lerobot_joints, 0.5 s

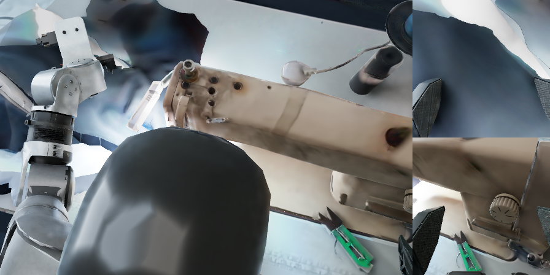R joints 23 -20 -69 -36 31 42 74, 162 -280 195, 88 37 -28, 38 -93 -5, 82. L joints -38 30 12 17 -55 60 49, 361 307 45, 50 41 -76, 56 -82 -8, 82. Camera -6 -28 763, 37 10 -92, 26 -97 0
{"right_j1.pos": 23.3, "right_j2.pos": -20.5, "right_j3.pos": -68.6, "right_j4.pos": -35.7, "right_j5.pos": 31.5, "right_j6.pos": 42.4, "right_j7.pos": 73.6, "right_grip.pos": 100, "left_j1.pos": -37.8, "left_j2.pos": 30.3, "left_j3.pos": 11.8, "left_j4.pos": 17.1, "left_j5.pos": -54.6, "left_j6.pos": 59.7, "left_j7.pos": 49.0, "left_grip.pos": 100}

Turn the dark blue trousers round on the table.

{"right_j1.pos": 23.3, "right_j2.pos": -20.5, "right_j3.pos": -68.6, "right_j4.pos": -35.7, "right_j5.pos": 31.5, "right_j6.pos": 42.4, "right_j7.pos": 73.6, "right_grip.pos": 100, "left_j1.pos": -36.5, "left_j2.pos": 29.6, "left_j3.pos": 10.7, "left_j4.pos": 19.1, "left_j5.pos": -54.0, "left_j6.pos": 58.7, "left_j7.pos": 47.5, "left_grip.pos": 100}
